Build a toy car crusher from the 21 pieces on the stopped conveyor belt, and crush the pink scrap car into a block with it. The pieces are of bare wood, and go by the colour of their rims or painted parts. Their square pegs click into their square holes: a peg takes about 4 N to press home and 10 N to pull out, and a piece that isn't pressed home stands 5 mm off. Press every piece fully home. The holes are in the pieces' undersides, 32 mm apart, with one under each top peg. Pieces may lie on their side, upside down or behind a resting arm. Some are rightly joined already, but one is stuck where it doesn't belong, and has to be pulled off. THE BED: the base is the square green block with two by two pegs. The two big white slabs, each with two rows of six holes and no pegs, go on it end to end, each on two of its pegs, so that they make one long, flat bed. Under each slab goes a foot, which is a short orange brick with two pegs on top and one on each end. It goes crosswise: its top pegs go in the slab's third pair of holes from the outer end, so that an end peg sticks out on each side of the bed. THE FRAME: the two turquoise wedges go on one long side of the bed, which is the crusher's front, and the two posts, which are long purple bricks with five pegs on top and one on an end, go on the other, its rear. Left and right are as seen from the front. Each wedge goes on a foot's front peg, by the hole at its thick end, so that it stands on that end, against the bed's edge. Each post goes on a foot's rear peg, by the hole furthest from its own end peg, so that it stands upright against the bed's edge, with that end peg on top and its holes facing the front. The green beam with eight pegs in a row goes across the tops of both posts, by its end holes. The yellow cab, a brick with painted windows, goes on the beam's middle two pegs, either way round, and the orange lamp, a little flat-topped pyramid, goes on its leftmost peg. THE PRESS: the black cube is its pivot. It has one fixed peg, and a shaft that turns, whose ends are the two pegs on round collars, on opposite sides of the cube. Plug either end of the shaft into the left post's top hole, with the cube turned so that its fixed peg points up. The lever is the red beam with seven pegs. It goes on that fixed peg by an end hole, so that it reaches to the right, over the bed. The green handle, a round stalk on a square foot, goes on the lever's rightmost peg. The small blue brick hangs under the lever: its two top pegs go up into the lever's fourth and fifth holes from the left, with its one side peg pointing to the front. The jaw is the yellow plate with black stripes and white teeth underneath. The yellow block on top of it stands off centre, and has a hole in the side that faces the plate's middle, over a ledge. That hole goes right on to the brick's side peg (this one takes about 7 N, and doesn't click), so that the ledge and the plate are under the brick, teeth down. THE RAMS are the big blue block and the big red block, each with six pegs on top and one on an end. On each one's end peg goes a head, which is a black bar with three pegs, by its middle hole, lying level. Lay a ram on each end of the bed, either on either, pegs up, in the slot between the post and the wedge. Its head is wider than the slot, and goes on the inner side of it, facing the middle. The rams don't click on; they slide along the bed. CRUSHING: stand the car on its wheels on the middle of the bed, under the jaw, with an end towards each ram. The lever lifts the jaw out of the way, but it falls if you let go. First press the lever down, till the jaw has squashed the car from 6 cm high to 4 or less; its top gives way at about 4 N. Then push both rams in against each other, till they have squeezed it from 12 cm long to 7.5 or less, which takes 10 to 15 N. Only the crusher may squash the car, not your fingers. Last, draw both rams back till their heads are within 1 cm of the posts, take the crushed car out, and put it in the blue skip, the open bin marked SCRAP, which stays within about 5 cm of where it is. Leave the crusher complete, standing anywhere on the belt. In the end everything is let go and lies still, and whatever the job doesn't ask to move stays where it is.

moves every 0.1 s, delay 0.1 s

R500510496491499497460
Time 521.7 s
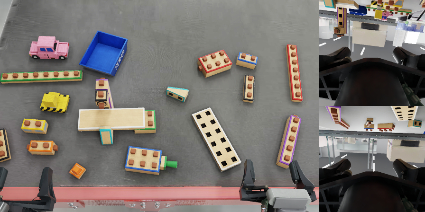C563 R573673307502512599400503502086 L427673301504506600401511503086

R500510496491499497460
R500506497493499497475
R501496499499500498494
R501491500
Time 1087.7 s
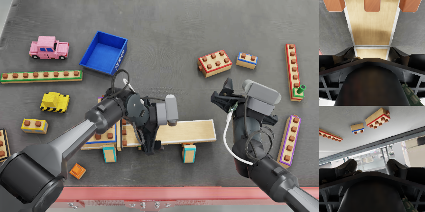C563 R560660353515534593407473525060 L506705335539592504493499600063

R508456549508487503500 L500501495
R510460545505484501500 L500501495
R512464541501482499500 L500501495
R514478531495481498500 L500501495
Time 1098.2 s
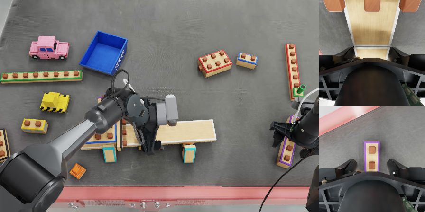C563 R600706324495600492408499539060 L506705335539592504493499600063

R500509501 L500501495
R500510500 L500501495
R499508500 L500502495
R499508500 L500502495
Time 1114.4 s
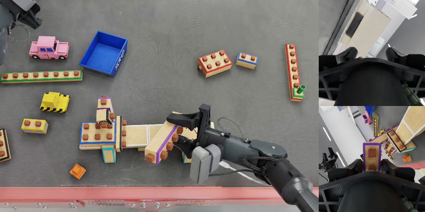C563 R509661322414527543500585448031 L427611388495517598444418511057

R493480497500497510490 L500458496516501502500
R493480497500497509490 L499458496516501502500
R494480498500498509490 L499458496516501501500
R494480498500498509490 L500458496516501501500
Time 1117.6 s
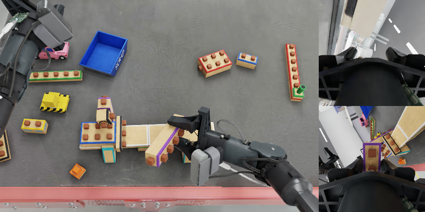C563 R509663322415530543504585448031 L447616379520498598460408506057

R497491500500499503490 L579498428512544504500
R498493501 L577510420507546504500
R498494501 L570520414501546504500
R498494500 L562528409496544504500
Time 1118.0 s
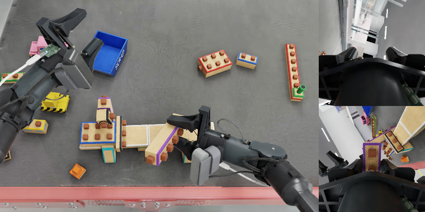C563 R509662322414528543502585447031 L472623359560496580473405516057

R498494500 L551533408491542503500
R498494500 L539534411488539503500
R498495500 L528531418486535502500
R498495500 L520527426485530502500
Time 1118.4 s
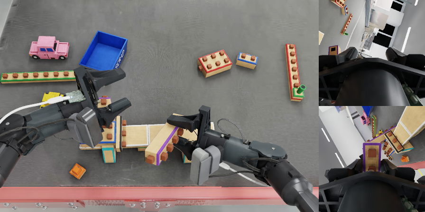C563 R509662322414528543501585447031 L489639331587511547492407535057

R498494500 L513520438486524500500
R498494500 L509512452488518499500
R498495500 L506503469491512497500
R498495500 L504495485493507495500
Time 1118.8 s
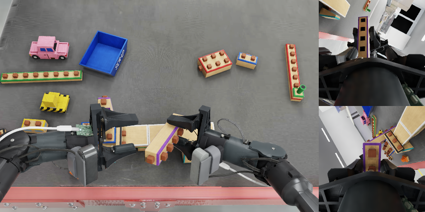C563 R509662322414528543501585447031 L494650310595522522510413548057

R498494500 L504490494495504494500
R498494500 L504488498496503494500
R498494500 L503488499496503494500
R498494500 L503488499496502494500
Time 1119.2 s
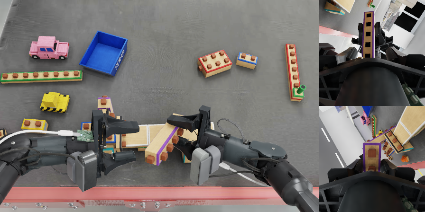C563 R509662322414528543501585447031 L494650309595523520511413549057

R498494500 L504487500497502493500
R498496500 L504487501497502493500
R499497499 L503487501497502493500
R499499499 L503487501497502493500
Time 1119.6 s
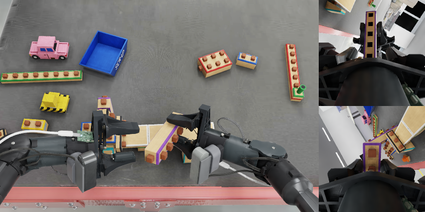C563 R509661322414527543501585448031 L494650308595523520511413549057

L504487501497502493500
L504487501497502493500
L503487501497502493500
L503487501497502493500
L504487501497502493500
L503489501497501494500
L502491501498501495500
L502491501498501495500
L503490502498501495500
L503489502498501495500
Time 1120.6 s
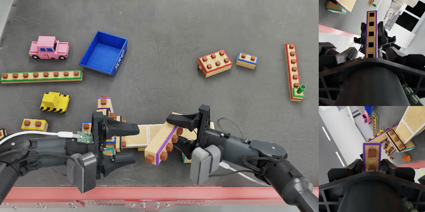C563 R509661322413527542501585448031 L494651308595524519512413549057

L503489503497501494500
L503488503497501494500
L503488503497501494500
L503488503497501494500
L503488503497501494500
L503488503497501494500
L503489503497501494500
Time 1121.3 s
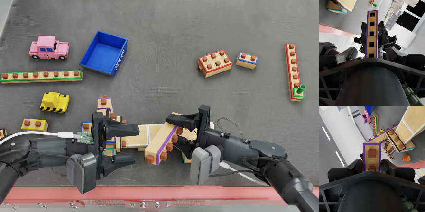C563 R509661322413527542501585448031 L494651307595524519512413548057

L502492503498500496500
L501496503
L501498502
L501498502
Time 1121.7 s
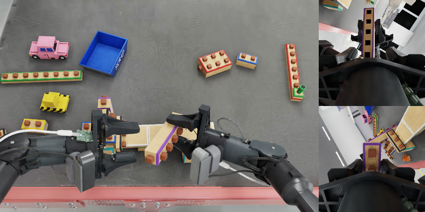C563 R509661322413527542501585448031 L494648308596521518509414549057

L501498503
L501498502
L501498502
L501498502
L501498502
L501498502
L501498502
L501498502
L501499502
L501500502
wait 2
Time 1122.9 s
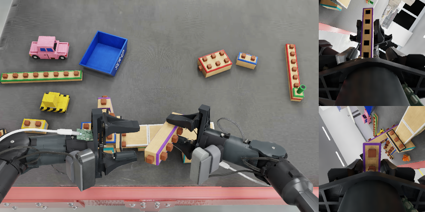C563 R509661322413527542501585448031 L494648308596520518509414550057

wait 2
L501501501
L503502500500501499500
L512507502499502495500
L521512503500503492500
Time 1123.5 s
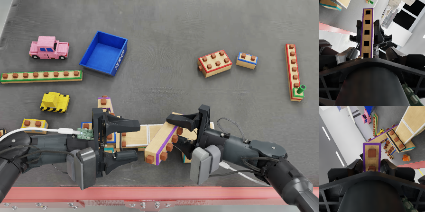C563 R509661322413527542501585448031 L496648309597518517507414550057

L524515503500503491500
L522515503500502491500
L514510501500502494500
L513504498501502497500
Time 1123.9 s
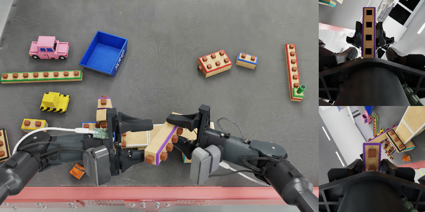C563 R509661322413527542501585448031 L502653311598510515500414552057

L513500495502502499500
L513499494503502499500
L508497495503502499500
L507495495503502499500
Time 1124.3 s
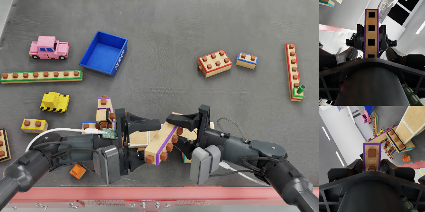C563 R509661322413527542501585448031 L506655312598509516499415553057

L507494494503503499500
L509494493503503499500
L507495493503503499500
L506495493504503499500
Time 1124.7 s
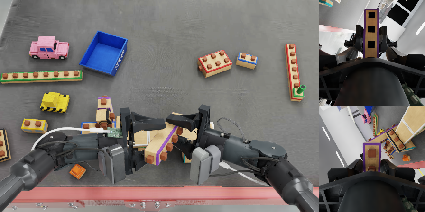C563 R509661322413527542501585448031 L509655312598509516499415553057

L506494493504503499500
L504493493504503499500
L502493493503503499500
L501494493503503499500
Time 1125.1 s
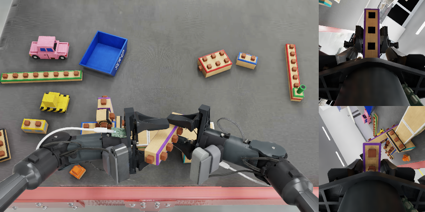C563 R509661322413527542501585448031 L511655313598509516499415553057

L501494492503503499500
L500493492503503499500
L500493492504503499500
L500493492504503499500
L500493492504503499500
L500493492503503499500
L500493492503503499500
L500493492503503499500
L500493492503503499500
L500493492503503499500
L499493491504503500500
L499494490505503500500
L499494491505503500500
L499494492504502500500
L499494493503502500500
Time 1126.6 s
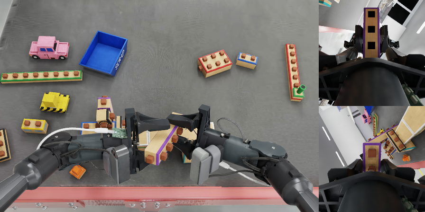C563 R509661322413527542501585448031 L511655312598509516500414551057

L499495493503502500500
L499496494503502500500
L499495494503502500500
L499495494503502500500
L499495494503502500500
L499495494502502499500
L499495495
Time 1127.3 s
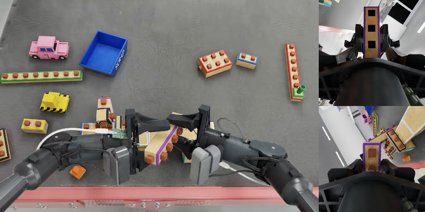C563 R509661322413527542501585448031 L511655312598509515500414551057

L499495495
L499495495
L499496495
L499496495
L499496495
L499496495
L499496495
L499496496
L499498497
hold
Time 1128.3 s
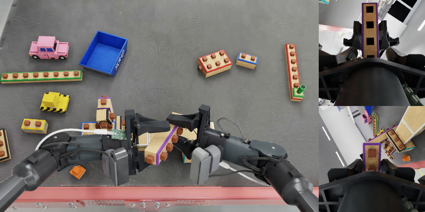C563 R509661322413527542501585448031 L511654311599508514500413549057

hold
hold
L500501500500500501460
L500501500500500500460
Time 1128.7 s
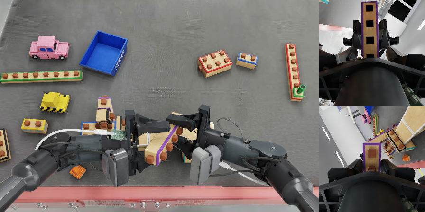C563 R509661322413527542501585448031 L511654310599508513501413549049

L500501501500499500460
L500500501500499500469
L500500501500499500469
L500500501500499500469
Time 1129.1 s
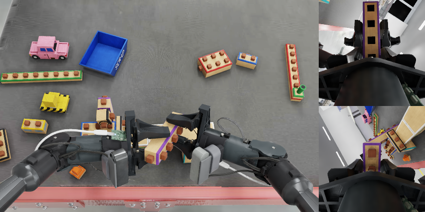C563 R508661322413527542501585448031 L511654310599509513501413549032

R500501500500500500515
R500501500500500500515
R500501500500500500512
hold
hold
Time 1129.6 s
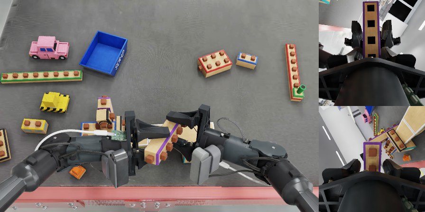C563 R508660322413526542501586448044 L511654310599509513501413548032

hold
hold
hold
hold
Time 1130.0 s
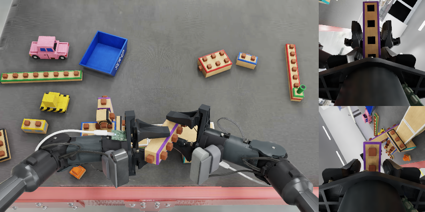C563 R508660322413526542501586448044 L511654310599509514501413549032

R508499496
R515496492
R513497492
R513496491
R513496491
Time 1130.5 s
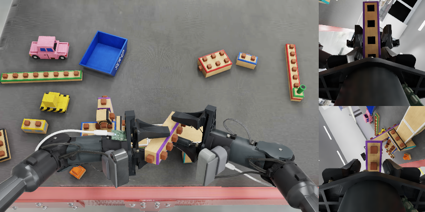C563 R512658320413525542500586449044 L511654310599509514501413549032

R514496491
R512497492
R509499494
R509501496
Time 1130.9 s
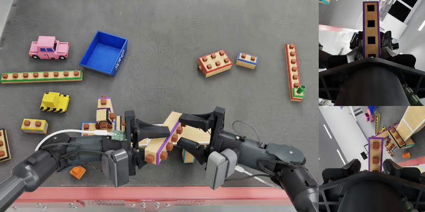C563 R515656318413525542501586449044 L511654310599509514501413549031

R509501497
R510502497
R510502497
R508503497
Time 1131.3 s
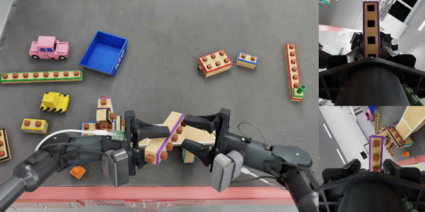C563 R517655317412525541501586450044 L511654310599509514501413549031

R505503499
R504504500
R503504502
R503504502
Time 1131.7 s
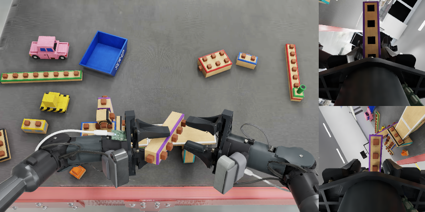C563 R518655316412525541501586450044 L511654310599509514501413549031

R503504502
R503504502
R503505502
R503505502
R503504502
R503503503
R503503502
R502503502
R502503502
R502503502
R502503502
R502503502
R502503502
R502503502
R502502502
R502502502
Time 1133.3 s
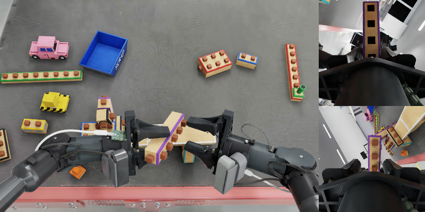C563 R519655316412525541501586448044 L511654310599509514501413549031

R501502502
R501502502
R501502501
R501501502
R501501502
R501501502
R501501502
R501501502
R501501501
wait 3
R504497510500505501500
R508493518499509503500 L500500501
R514488528498514506500 L501500503499499500490
